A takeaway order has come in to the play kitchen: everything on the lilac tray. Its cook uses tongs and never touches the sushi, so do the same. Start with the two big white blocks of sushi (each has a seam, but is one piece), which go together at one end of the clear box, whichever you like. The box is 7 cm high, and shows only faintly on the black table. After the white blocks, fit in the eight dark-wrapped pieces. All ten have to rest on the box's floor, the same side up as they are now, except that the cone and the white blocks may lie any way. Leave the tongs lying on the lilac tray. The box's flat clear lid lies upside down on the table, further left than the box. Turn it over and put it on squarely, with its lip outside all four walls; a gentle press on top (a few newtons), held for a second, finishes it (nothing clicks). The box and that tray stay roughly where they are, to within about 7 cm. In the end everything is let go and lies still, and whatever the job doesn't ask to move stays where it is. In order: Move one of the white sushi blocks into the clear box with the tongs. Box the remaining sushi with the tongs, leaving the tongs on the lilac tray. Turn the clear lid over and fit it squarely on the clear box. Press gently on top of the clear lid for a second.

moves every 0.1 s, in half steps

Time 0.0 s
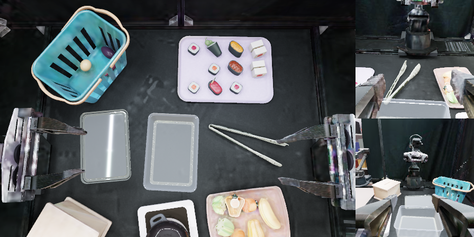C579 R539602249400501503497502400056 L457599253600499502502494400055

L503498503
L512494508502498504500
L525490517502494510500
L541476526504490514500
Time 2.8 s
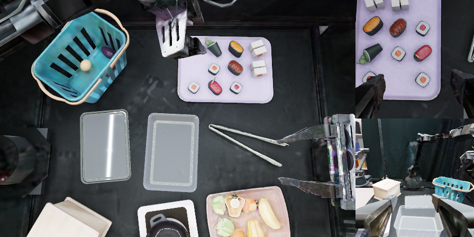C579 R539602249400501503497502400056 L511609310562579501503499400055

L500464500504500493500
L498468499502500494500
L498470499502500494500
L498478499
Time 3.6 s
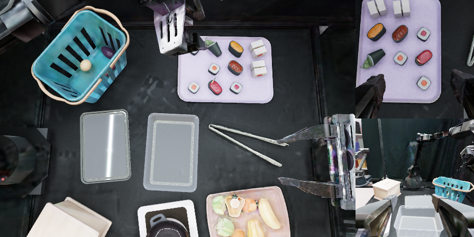C579 R539602249400501503497502400056 L511605310564577502503500400055

hold
hold
L499524504499500507460
L496544507499502513460
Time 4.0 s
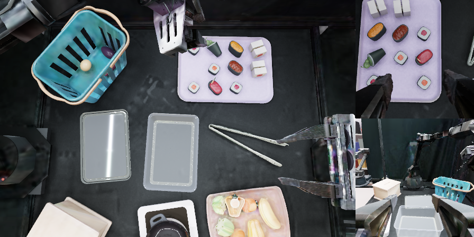C579 R539602249400501503497502400056 L511605310564577502503500400042

L492588515500504524460
L492628522499504534477
L489658525499504544492
L485674527499504547500
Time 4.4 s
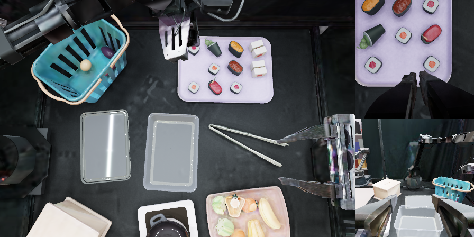C579 R539602249400501503497502400056 L509620313551586502501502400000

L485676527500506548500
L486672525500506548500
L487658521500506545500
L488648516500506543500
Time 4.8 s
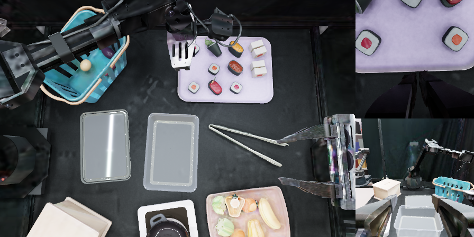C579 R539602249400501503497502400056 L506651320524597501497502400000

L493616508501504533500
L496590502499504526500
L500550494498504514500
L501528493499502507500
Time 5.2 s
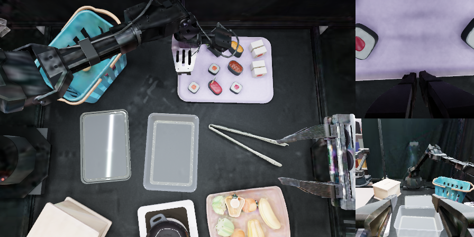C579 R539602249400501503497502400056 L504663322512599500496501400000

L504514490
L504514490
L502514489
L502514489
L501510490
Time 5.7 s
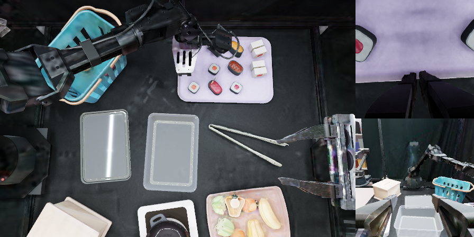C579 R539602249400501503497502400056 L505664321511599501495501400000

L501508493
L501504496
L498504499
hold
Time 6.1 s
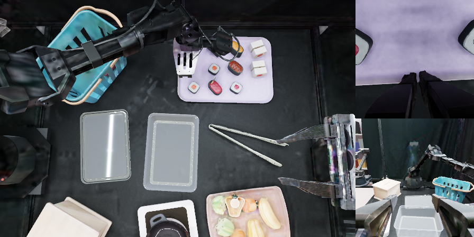C579 R539602249400501503497502400056 L505665321511599500495501400000

hold
L500516500
L500532500
L498544499
L497552497
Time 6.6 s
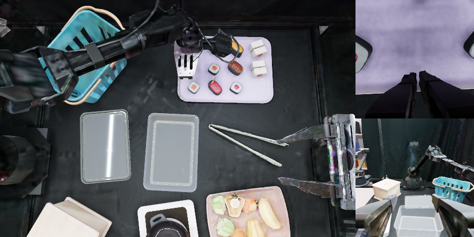C579 R539602249400501503497502400056 L506669321512599501495501400000

L489540498
L479526497
L470516495499498502500
L467502492499496502500
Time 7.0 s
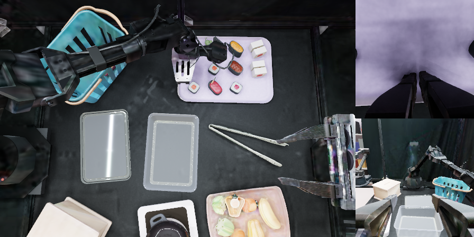C579 R539602249400501503497502400056 L503675319510599500496501400000

L465488491500494500500
L461488490500490500500
L460488489501488498500
L457490489501488498500
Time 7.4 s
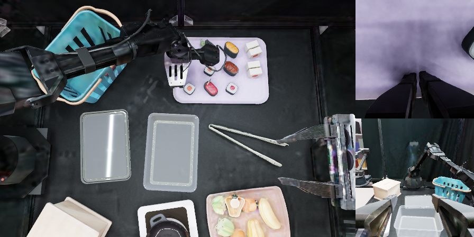C579 R539602249400501503497502400056 L498675317510599501500501400000

L458488490501490498500
L458490490500490500500
L458490490500490500500
L458490490500488500500
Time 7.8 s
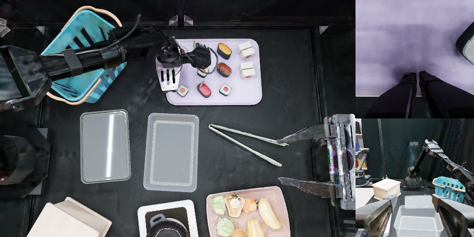C579 R539602249400501503497502400056 L492675314510599501506501400000

L470490498500492500500
L482490503
L493480505
L499470507
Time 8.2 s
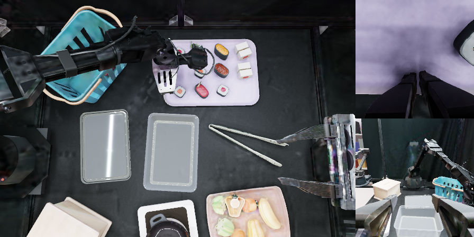C579 R539602249400501503497502400056 L490674313510600501508500400000

L503446503501502490500
L510428498502508483500
L516400488502516470500
L513392476499520465500
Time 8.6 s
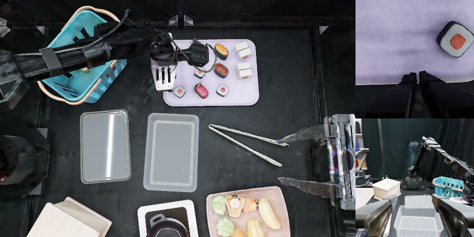C579 R539602249400501503497502400056 L493663310520598500500500400000

L522398453497526458540
L530412436494530455540
L538434417491534455540
L543450402489536455525
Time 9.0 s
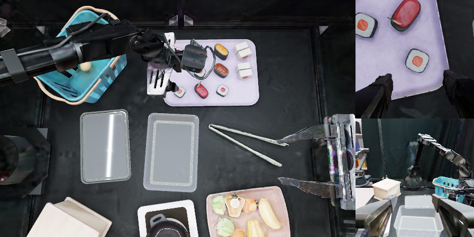C579 R539602249400501503497502400056 L499649300544589490480499402046

L544460395486536458513
L543462399486534461505
L532470421489526470500
L522476442491518476500
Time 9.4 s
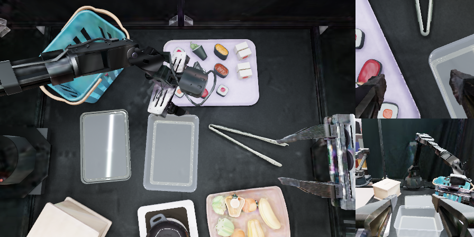C579 R539602249400501503497502400056 L506645286557578476461500408054

L509484468495508488500
L502490486497502495500
L497496495
L497494495
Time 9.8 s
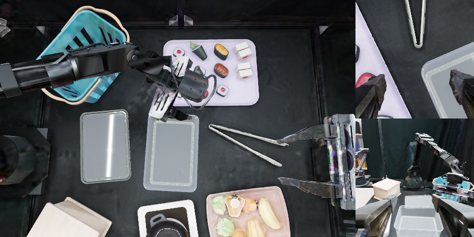C579 R539602249400501503497502400056 L508643282560575473459500409054

L495496493
L494496495
L495496496
hold
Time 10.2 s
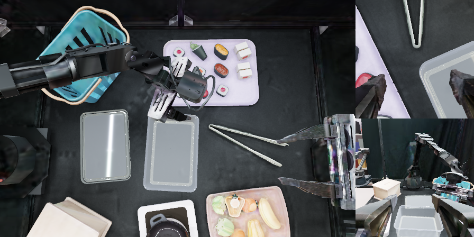C579 R539602249400501503497502400056 L507643282561575472458500409054

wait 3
L512506492
L525512487
L551522473
L570534466
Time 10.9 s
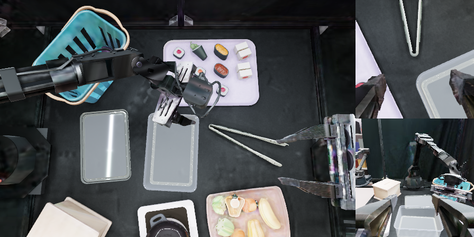C579 R539602249400501503497502400056 L511644278561574472458500409054

L580538463
L581538462500498500500
L566530470
L551524481
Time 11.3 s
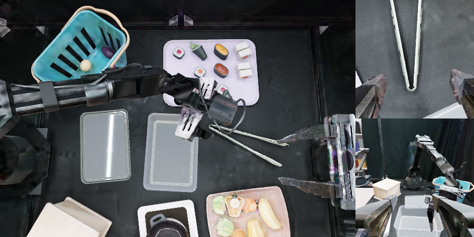C579 R539602249400501503497502400056 L523649271561574472458500409054

L532516494
L520508502
L512506505
L510504506
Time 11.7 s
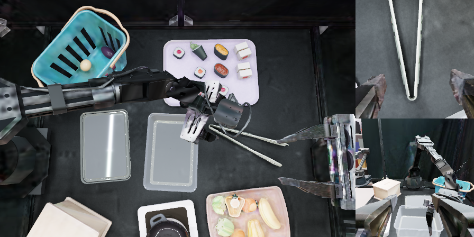C579 R539602249400501503497502400056 L525650270561574472458500409054

L509504505
L509504505
L507502504
L505502504
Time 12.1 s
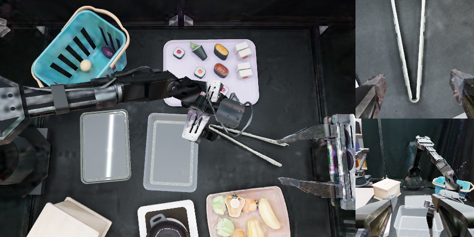C579 R539602249400501503497502400056 L526651271561574472458500409054

hold
hold
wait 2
L512516495500498500494
L525530490500500500494
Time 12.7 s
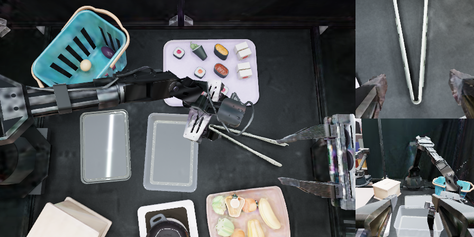C579 R539602249400501503497502400056 L527652271561574473459500409051

L540550482
L552556471
L546554474
L537548479
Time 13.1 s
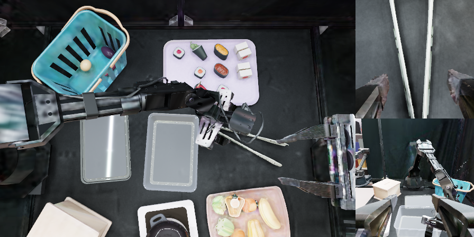C579 R539602249400501503497502400056 L535662268561575473459500409049

L526540486
L522538487
L518534489
L516534488
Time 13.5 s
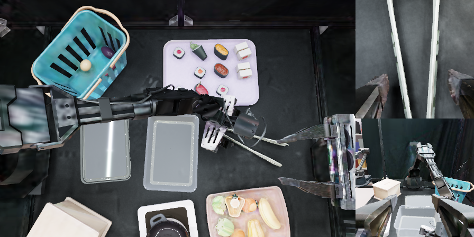C579 R539602249400501503497502400056 L538669267561575473459500409049

L511518491
L507506492
L505496494
L501496496
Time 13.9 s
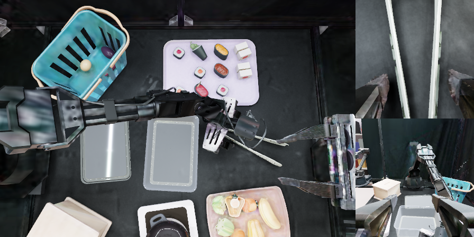C579 R539602249400501503497502400056 L539672266561575473459500409049

L501494496
L501496496
L501496496
L501496496
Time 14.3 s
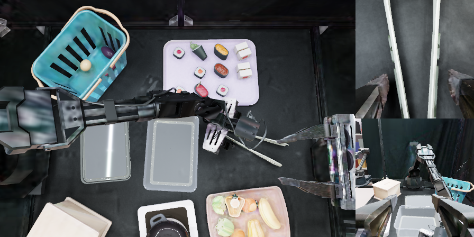C579 R539602249400501503497502400056 L539672266561575473459500409049

L500496497
L500496500
L502496501
hold
L500500503
L500500506
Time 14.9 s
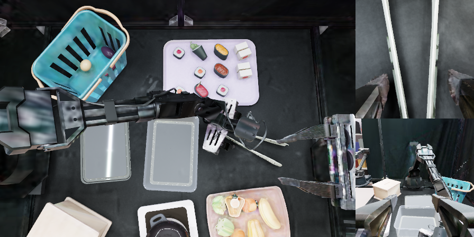C579 R539602249400501503497502400056 L539672265561575473459500409049

L500500506500498500482
L502498504500498500482
L502500504500498500489
L502500504
